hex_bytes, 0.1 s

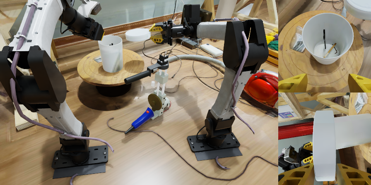R 58 310 737, -99 11 5, 10 99 -13, 24. L -171 274 635, 34 71 61, 88 -1 -47, 46. Camera 615, 0 67 74, 100 0 0

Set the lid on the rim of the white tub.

7FF7DF87F8078027F8CB7800800800800800800809
